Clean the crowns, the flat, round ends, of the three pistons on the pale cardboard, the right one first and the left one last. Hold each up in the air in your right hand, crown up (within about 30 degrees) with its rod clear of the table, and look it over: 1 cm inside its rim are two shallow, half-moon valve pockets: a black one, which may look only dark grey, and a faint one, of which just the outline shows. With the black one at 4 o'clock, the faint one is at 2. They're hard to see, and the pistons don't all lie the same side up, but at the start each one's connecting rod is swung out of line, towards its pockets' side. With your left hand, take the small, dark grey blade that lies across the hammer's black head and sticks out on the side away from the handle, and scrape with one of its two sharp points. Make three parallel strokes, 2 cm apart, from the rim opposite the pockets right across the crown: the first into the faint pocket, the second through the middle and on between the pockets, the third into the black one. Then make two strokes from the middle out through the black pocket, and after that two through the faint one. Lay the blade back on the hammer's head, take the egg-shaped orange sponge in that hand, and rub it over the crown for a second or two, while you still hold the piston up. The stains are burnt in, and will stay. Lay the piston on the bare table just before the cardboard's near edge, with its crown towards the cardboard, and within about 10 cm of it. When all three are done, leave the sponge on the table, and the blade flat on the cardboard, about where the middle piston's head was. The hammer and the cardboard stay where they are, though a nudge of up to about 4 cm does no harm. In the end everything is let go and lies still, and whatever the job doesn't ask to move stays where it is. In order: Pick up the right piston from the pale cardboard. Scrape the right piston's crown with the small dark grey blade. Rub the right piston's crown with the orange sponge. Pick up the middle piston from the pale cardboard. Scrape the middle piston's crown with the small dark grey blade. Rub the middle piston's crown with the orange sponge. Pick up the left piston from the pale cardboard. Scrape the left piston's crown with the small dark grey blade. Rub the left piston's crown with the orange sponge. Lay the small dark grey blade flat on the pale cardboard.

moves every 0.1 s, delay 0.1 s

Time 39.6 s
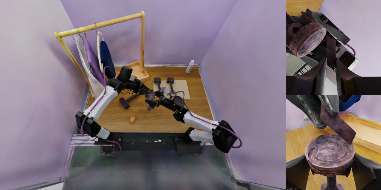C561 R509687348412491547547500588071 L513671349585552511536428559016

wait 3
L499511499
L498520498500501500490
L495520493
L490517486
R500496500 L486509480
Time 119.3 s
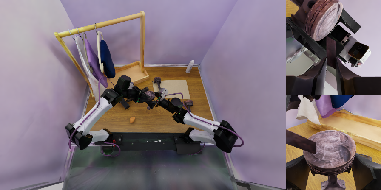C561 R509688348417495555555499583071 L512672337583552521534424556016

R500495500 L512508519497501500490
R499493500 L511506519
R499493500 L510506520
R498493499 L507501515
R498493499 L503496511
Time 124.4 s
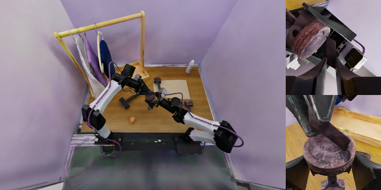C561 R509690349418497557557499582071 L515674347586551493548425546016

R499491500503500503490 L500482500501499503490
R500494500 L491486495501499503490
R500496501 L484495491500499503490
R500496501 L477503487500500504490
R500497501 L472504484
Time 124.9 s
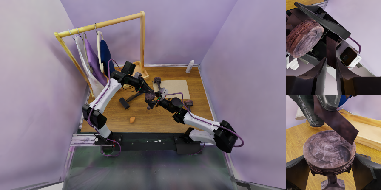C561 R509688349417495556556499583071 L515670348585552493549426546016

R501497501 L477509485
R501497502 L486515486
R501498501 L499511490
R502496503 L507509496
R502494503 L512506499
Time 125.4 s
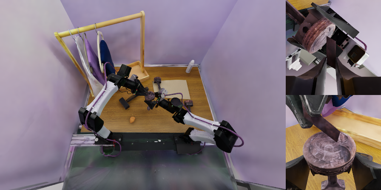C561 R508689348416496555555499584071 L509674346585552495548425545016

R502493503502501502490 L516505503
R501493502 L520505504
R500493501502499502490 L522505506
R499492500503499502490 L517499505
R499491499503499503490 L511494504501499503490
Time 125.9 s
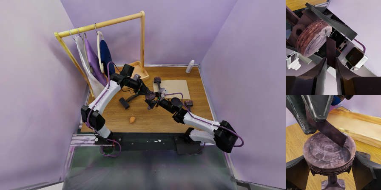C561 R509690349418497557557499582071 L514674347586551493548425545016

R498491498503498503490 L505487502501499503490
R498491498503498503490 L500481499501499503490
R499493499502499502490 L499484497500495503490
R500495500 L498491495500491503490
R500496501 L496499493499484504490
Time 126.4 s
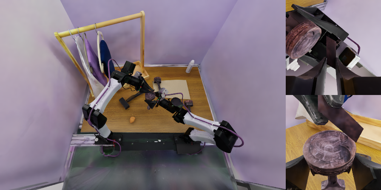C561 R509688349417495556556499583071 L515670349586551495548425546016

R500496501 L495497490500478503490
R500496501 L496491490503474501490
R501496501 L497488494504472501490
R501496501 L498490500504470501490
R501496501 L498493505503469501490
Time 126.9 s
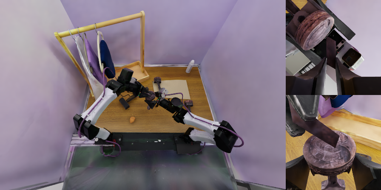C561 R509688349417495556556499583071 L513671343583555512539429558016

R501496501 L497497506502472501490
R500496501 L495497506503475500490
R500496501 L494496507503480500490
R500496500 L494497506504486500490
R500496500 L495498504504490500490
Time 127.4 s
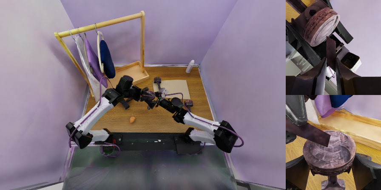C561 R509688349417495556556499583071 L512672341576557532524430567016

R500496500 L497498503504494500490
R500496500 L498497501504496500490
R500496500 L498495501504497500490
R500496500 L499495501504497500490
R500496500 L499495501504497500490
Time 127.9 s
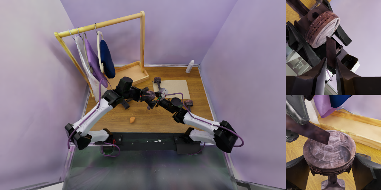C561 R509688349417495556556499583071 L511673342574557535521430568016

R500496500 L499495501504498500490
R500496500 L499495500504498500490
R500496500 L499496501503499500490
R500496500 L500498501
R500496500
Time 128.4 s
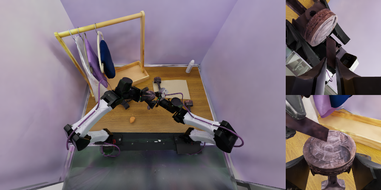C561 R509688349417495556556499583071 L511671342574555538520428566016

R500496500
R500496500
R500496500
R500496500 L501509499500501499490
R500496500 L502517499501502498490
R500496500 L501516505
